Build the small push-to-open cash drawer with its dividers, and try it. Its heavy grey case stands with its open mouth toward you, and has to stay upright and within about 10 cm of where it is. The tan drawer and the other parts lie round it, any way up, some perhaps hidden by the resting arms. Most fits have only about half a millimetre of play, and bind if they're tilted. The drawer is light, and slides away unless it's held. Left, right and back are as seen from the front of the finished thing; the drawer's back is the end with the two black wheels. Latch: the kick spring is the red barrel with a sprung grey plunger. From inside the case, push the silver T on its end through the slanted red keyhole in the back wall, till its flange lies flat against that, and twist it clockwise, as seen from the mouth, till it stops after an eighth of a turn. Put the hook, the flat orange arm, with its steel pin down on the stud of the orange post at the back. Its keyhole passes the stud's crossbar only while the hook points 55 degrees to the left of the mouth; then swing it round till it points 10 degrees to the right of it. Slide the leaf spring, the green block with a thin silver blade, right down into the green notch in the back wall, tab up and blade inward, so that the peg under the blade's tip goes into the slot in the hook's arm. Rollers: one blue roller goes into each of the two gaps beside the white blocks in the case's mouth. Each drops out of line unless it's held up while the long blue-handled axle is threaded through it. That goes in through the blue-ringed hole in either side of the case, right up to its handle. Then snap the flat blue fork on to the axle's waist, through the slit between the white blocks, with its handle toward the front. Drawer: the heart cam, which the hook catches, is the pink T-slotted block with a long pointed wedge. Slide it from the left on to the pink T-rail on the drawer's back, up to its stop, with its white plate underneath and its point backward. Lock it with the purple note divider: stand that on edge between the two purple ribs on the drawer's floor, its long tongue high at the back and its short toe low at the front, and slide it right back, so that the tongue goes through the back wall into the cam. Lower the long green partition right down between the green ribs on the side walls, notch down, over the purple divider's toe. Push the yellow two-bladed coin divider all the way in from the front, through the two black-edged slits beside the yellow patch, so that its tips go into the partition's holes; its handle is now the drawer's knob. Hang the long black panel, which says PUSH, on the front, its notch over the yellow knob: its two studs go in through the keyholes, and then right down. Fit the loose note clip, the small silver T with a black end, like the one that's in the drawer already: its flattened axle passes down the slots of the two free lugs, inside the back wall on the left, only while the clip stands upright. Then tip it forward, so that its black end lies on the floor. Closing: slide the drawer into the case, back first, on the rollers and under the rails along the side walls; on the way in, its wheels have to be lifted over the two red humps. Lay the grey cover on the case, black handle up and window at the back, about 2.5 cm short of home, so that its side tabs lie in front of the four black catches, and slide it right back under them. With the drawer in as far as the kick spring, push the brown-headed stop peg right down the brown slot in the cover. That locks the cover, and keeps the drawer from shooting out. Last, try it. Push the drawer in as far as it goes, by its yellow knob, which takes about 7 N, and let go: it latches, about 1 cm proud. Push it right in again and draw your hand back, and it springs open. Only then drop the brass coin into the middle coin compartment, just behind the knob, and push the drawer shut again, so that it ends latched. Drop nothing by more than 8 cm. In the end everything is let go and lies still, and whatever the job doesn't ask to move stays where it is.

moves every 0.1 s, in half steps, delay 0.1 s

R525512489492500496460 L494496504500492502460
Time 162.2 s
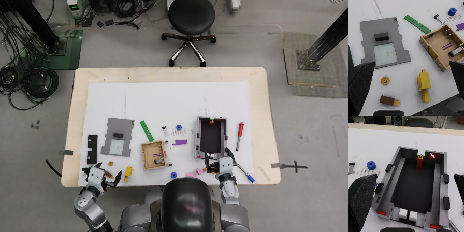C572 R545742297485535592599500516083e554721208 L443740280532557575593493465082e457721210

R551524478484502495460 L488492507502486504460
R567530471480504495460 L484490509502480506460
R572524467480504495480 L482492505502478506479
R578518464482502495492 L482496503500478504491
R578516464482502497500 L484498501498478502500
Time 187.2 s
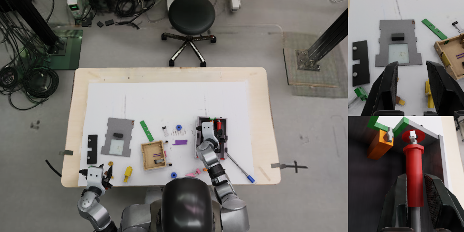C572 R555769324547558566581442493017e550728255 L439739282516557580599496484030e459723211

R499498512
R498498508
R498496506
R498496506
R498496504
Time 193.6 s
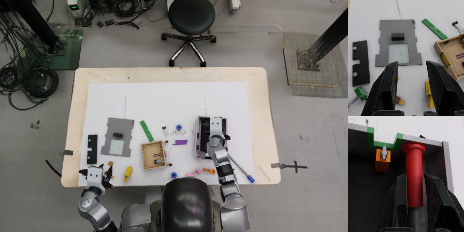C572 R555769328525568569596471494017e555728255 L439739282516557580599496484030e459723211

R498498504502502544490
R498498504502502544490
R498498502504502544490
R500498502504502544490
R498498502504502544490
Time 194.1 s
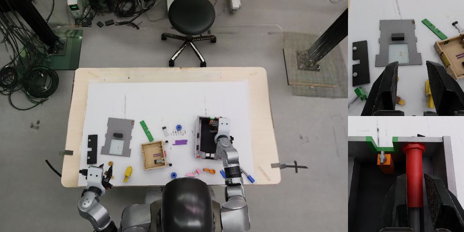C572 R554768328502571570600504493017e559727253 L439739282516557580599496484030e459723211

R498498502502502544490
R498498502504502544490
R500500500501502530490
R502500500501502520490
R502502498500502510490
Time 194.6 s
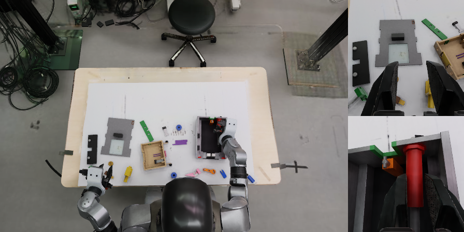C572 R554768329488569571597524493017e561727253 L439739282516557580599496484030e459723211

R502502498500502508490
R502502498500502508490
R502502498500502508490
R502502498500502508490
R502502498500502508490
R502502498500502508490
R502502498500502508490
R502502498500502508490
R502502498500502508490
R502502498500502508490
R500502498500500504514
R498500500500500500507
R496500500500500500505
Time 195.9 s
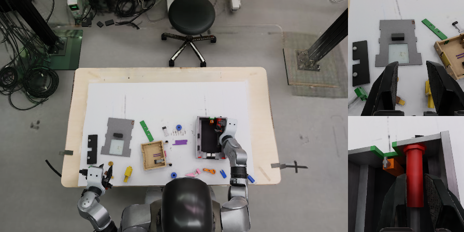C572 R553768329487569571597525494023e561727253 L439739282516557580599496484030e459723211

hold
hold
hold
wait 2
R499490488 L493506516500514492495
R501482478 L487510531499528486495
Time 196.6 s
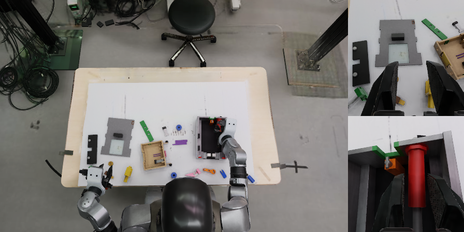C572 R553768329488569571597524493023e561727252 L439739282516557580598496483029e458723212

R504468464 L502514538497538482500
R506456460 L522516535497540480500
R524458449500498502500 L541514528497538484500
R539460444502496500500 L551512524497536488500
R538466454502496498500 L549508516498530490500
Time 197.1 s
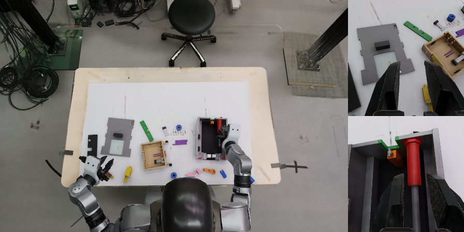C572 R557761320488569572597523494023e564728245 L442741289542556571590486458026e449721219

R538466454504496500500 L551504514498530494500e479488515
R544466450504494500500 L559504511498530494500e479486513
R544470450504494498500 L559502511498528496500
R542466452504494498500 L562502507498528496500
R544464448504494496500 L566498507498532498500
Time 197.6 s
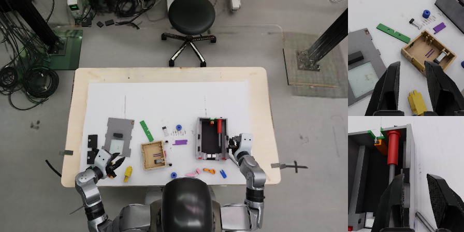C572 R566754310488567573598519499023e571724234 L453743292559556559578481440026e445720223

R546466450506496496500 L564498503498530498500
R544466448506494496500 L566500499498530500500
R548460448510494494500 L570502495498532502500
R546464450508494492500 L564502497498530504500e487492519
R544460450510494492500 L566504493498530506500e487492521
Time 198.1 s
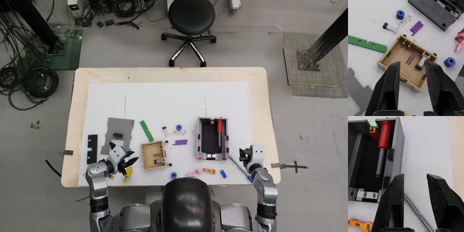C572 R574748298486566574599514505023e576717221 L468744292570557543562480424026e444720227

R547460446509492488500 L572506491498530504500
R547462446509494486500 L568504491500528504500
R534466450513490481500 L567508487500528508500
R520468453517486479500 L573512482498532510500
R514476457513488481500 L563510485500528510500
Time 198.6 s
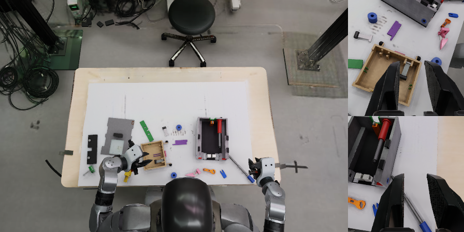C572 R580742287485561578599506515023e576709209 L483745289576560526545481412026e443720232

R513482477507494486500 L563516483499528512500
R514490489502500492500 L569520481501528512500
R516498491 L561516483501526512500
R516500489498506498500 L563522479501526512500
R516500489498506498500 L567524481503528516500
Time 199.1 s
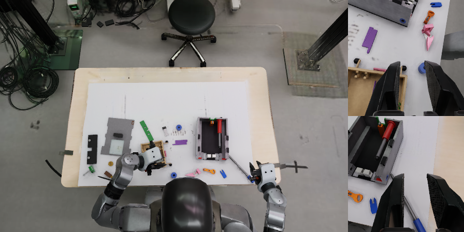C572 R579739284484557580598499521023e573707204 L497749285574566510527484405026e444721240

R516500489498506498500 L559522483503524514500
R518502489496506498500 L559528481503526516500
R518502489496506498500 L565532481503526518500
R518502489496506498500 L559528485505524516500
R517502487496506498500 L555534485503522518500
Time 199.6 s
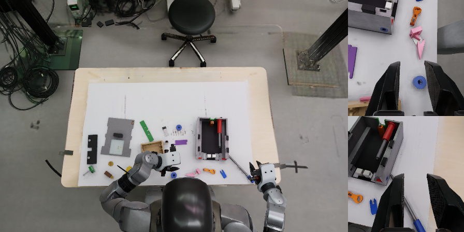C572 R579739284484556581598498521023e573707204 L511753281568574497508489401026e450723251

R516502489496504498500 L560538489505524520500
R512504491 L558534493507522518500
R512504491 L556540493507520520500
R512504491 L558536499507518518500
R510502494 L564530503509518516500
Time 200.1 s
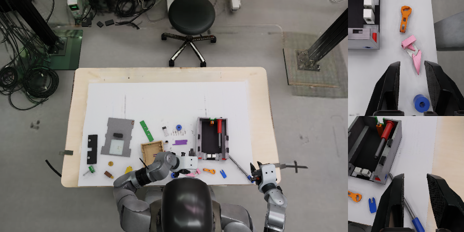C572 R580739284484557581598498520023e573707204 L526762278556582489491492401026e462725261

R510502494 L536526504507510514500
R510502494 L528520507506508510500
R510502494 L530514509508508508500
R510502494 L537510510508510506500
R510502494 L530508509508508506500
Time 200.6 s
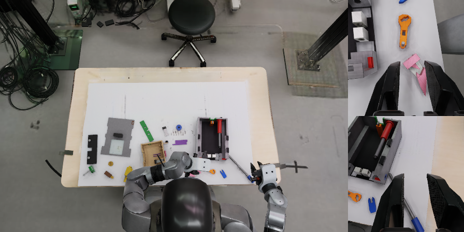C572 R580739283485557581598498520023e573706204 L533766278549586487485494401026e471725265

R508504494 L522506509506506506500
R508504494 L520504509506506504500
R508504494 L518502509506506502500
R508504494 L518500509506506502500
R508504494 L518498509506506502500
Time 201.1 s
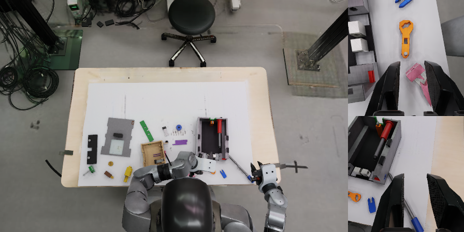C572 R581739283485557581598498520023e573706204 L536769278545588486482494402026e476724266

R506502496 L520498509506506502500
R506500496 L516498509506504502500
R506500496 L514494507506504500500
R506502496 L508492508506502500500
R504502496 L508490508506502498500
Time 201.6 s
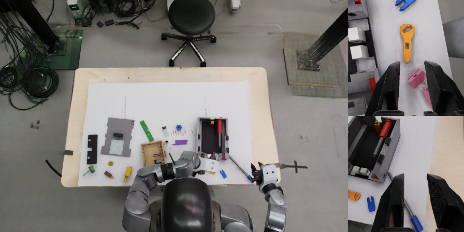C572 R581739283485558580598498519023e573706204 L538770278543589486480494402026e479723267

R504502496 L508490508506502498500
R504502498 L508490508506502498500
R504500498 L508492508
R504500498 L508492508
R504500498 L508492508
R504500498 L508492506
R504500498 L508492506
R504502498 L508492506
R502502498 L508492506
R504502498 L508492506
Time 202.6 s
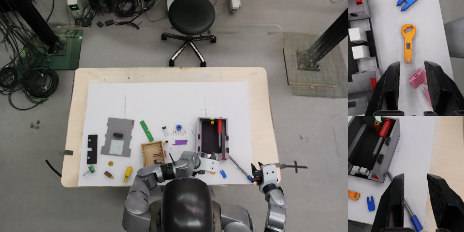C572 R581739283486558580598498519023e573706204 L538770278544589487480495402026e479723267

L506492506
L504494504
L502496502
hold
hold
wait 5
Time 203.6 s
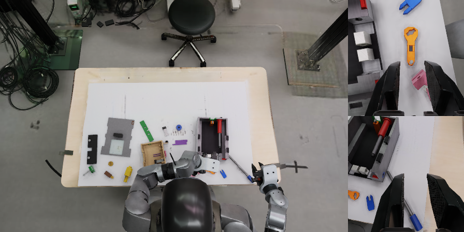C572 R582739283486558580598498519023e573706204 L539769279544589488479497402026e480723267

L512514497
L520528497498500498500
L516528497
L508528498
L512524495
L516524491
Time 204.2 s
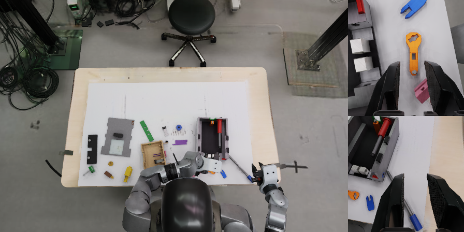C572 R582739283486558580598498519023e573706204 L542773279545589488479498402026e482723266

L510520494
L506518494
L506516494
L506518494
L506516492
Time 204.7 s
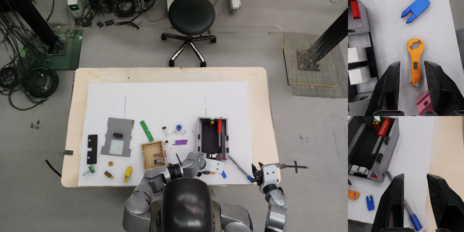C572 R582739283486558580598498519023e573706204 L545776279545589489479498402026e485724265

L506516492
L504514492
L502510494
L500506494
L500504492
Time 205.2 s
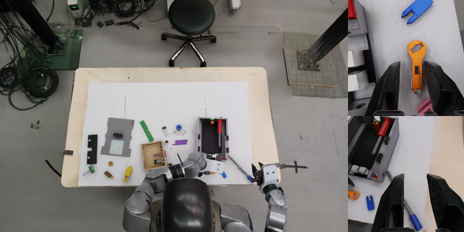C572 R582739283486558580598498519023e573706204 L546778279544589489479498402026e487724264

L500504492
L500504492
L500502494
L502502494
L502502494
L500502494
L500502494
L500502494
L500502494
L500502494
L500504492
L499506488496500500500
L500506490
L500504492
L500504492
L502502492
L500502492
L500502492
L500502492
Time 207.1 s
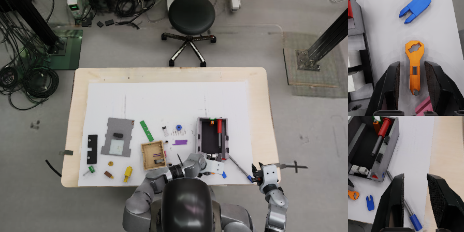C572 R582739283486558580598498519023e573706204 L546779278544589488479497402026e487724264

L500504494
L500504494
L498504496
L500502494
L502502494
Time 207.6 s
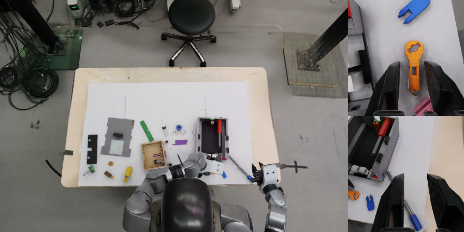C572 R582739283486558580598498519023e573706204 L546779278544589488479497402026e487724264

L500502496
L500502496
L500502496
L500502496
L500502496
L500502496
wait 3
L500502500500500500474
L500500500500500500474
L500500500500500500485
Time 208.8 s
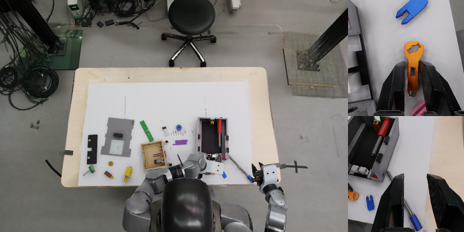C572 R582739283486558580598498519023e573706204 L546779277545589487479496402015e486724264

L500500500500500500485
L500500500500500500485
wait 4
L492486502500500500514
L486474505500500500512
L482462505500500500509
L484456507
L484456509
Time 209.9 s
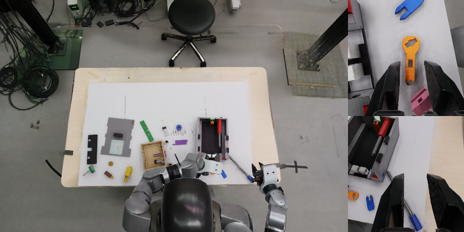C572 R582739283486558580598498519023e573706204 L543775277544589486479496402025e484724265

L482456511
L492468508
L498482506
L500492506
L500494506
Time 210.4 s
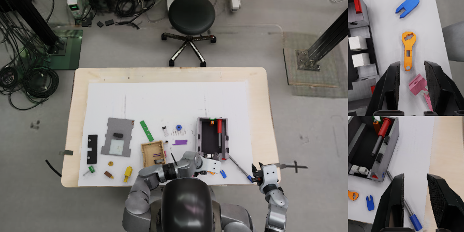C572 R582739283486558580598498519023e573706204 L541770278544589486478495402025e480723267

L500494508
L500496508
L500496508
L500496508
L500496508
L500496508
L500496506
L500498504
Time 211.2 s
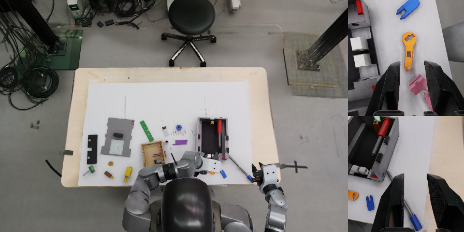C572 R582739283486558580598498519023e573706204 L541769278545588486479496402025e480723267

hold
hold
L504502502500502490512
L508504500497504482512
L508506500497504484507
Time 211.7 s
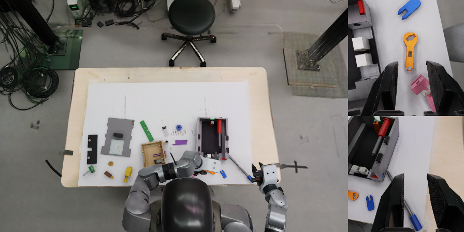C572 R582739283486558580598498519023e573706204 L541769279548587486478497403036e479724266

L510504498495504482500
L510506496493504478500
L508506496493504480500
L506502498497502488500
L504498498
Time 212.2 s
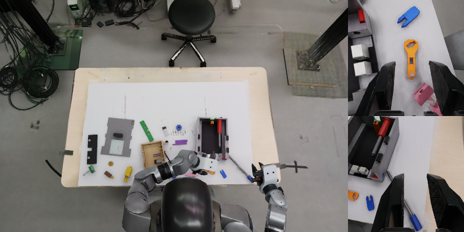C572 R582739283486558580598498519023e573706204 L542771279557580482475496403036e477725264

L502500496
L500500496
L502500496
L502500494
L502500496
L502500496
L502500496
L502500496
L502500496
L500500496
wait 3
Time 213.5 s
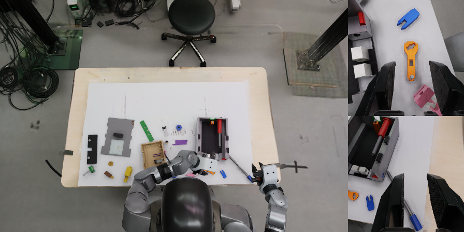C572 R582739283486558580598498519023e573706204 L543771278558579482475497403036e477725264

hold
L512514495
L520524493
L516526495
L512526495
L514524495
L514524495
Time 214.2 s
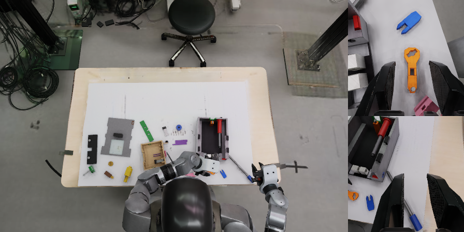C572 R582739283486558580598498519023e573706204 L546774277559579482475496403036e480726263

L510518496
L506516498
L506512496
L506512496
L508512496
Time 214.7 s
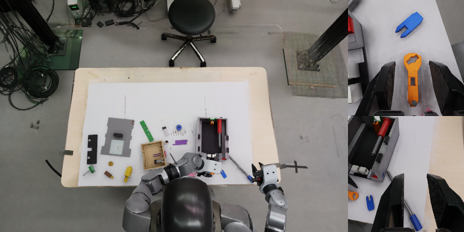C572 R582739283486558580598498519023e573706204 L548777277559579482476496403036e483726263

L510514496
L508512498
L502508500
hold
hold
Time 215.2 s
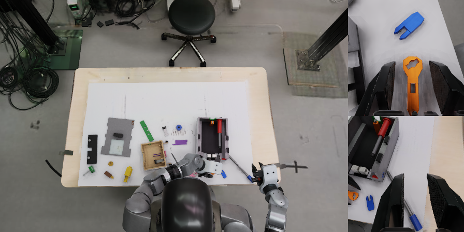C572 R582739283486558580598498519023e573706204 L550779276559579482476496403036e485725262

hold
L500500500502504502463
L500500500500502502463
L500500498500502500477
L500500498500502500480
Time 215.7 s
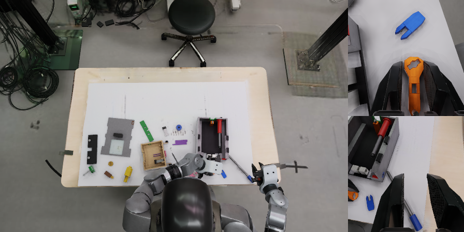C572 R582739283486558580598498519023e573706204 L550779276558579482475496403021e485725262

L500500498500502500480
L500502498500500500480
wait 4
L500490498
L500478500
L500468500
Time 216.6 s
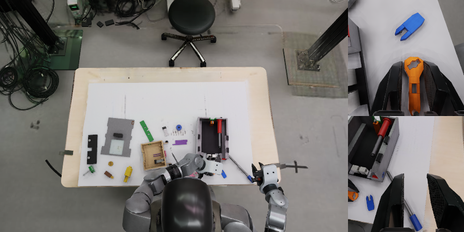C572 R582739283486558580598498519023e573706204 L550778276559579482475497403021e485725262

L500466500
L500476504
L502486504
L500496504
L500496504
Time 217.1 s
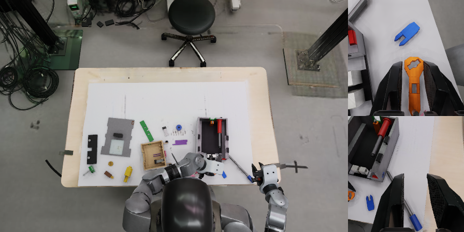C572 R582739283486558580598498519023e573706204 L550774276558579481475496403021e484725263

L500496504
L500496504
L500496504
L500496504
L500498504
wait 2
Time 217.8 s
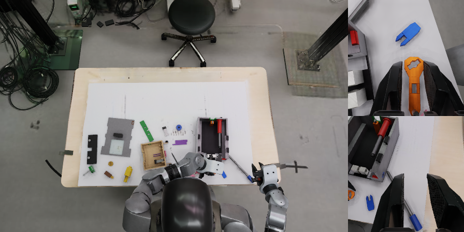C572 R582739283486558580598498519023e573706204 L550774276559579482475496403021e484725263

hold
L497478520496488498490
L494458538494476498490
L488440545490470498490
L484434541486472501490
L471434525484476509490
L465432512485480515490
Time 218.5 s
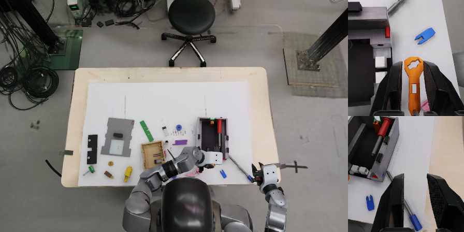C572 R582739283486558580598498519023e573706204 L547764284560579488491492401021e482724266

L472458501488488511490
L486482499492494504490
L496498498
hold
hold
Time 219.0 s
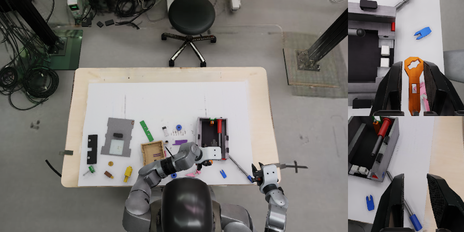C572 R582739283486558580598498519023e573706204 L544757285557581487498486401021e481721269

hold
L498476500
L498452500
L500436500
L500434498
L498458498
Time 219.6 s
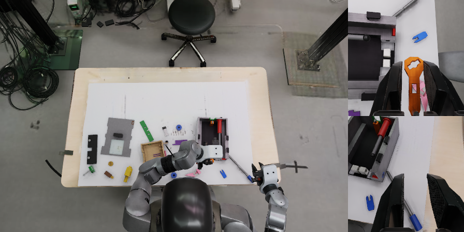C572 R582739283486558580598498519023e573706204 L544749286557581488498486401021e482718272

L500482496
hold
hold
hold
L500498498e500500500
L500500496496500496490e498504498
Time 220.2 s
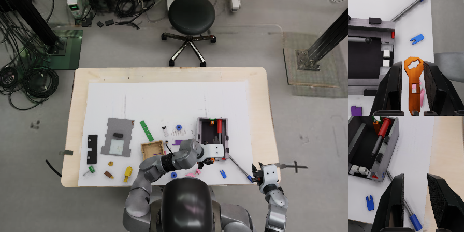C572 R582739283486558580598498519023e573706204 L544745285557581487499485401021e482717273

L502502492492498494490e494508494
L503504488485498489490e490512490
L503504482481496485490e485514489
L505502478477494481490e481518485
L507498476475492477490e481520483
